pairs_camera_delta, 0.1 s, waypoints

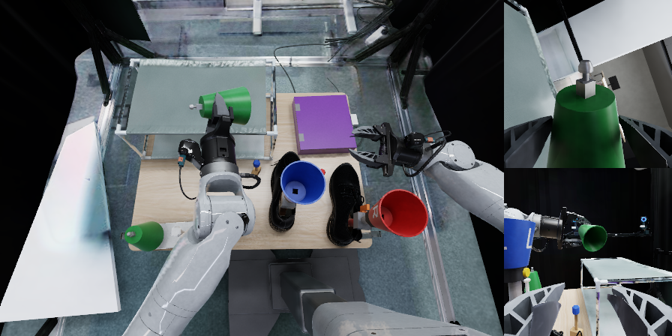R 262 -64 597, -98 -19 -7, 15 -92 36, 49. L -84 -139 528, -13 -89 43, 35 -45 -83, 62. Camera 792, 0 -32 -95

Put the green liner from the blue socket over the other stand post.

R: position x=+5 y=+24 z=+36 rotation rx=+0.5 ry=+6.7 rz=-6.3 grip=+1 | L: position x=-43 y=+30 z=+14 rotation rx=-0.7 ry=-7.4 rz=-1.1 grip=-6
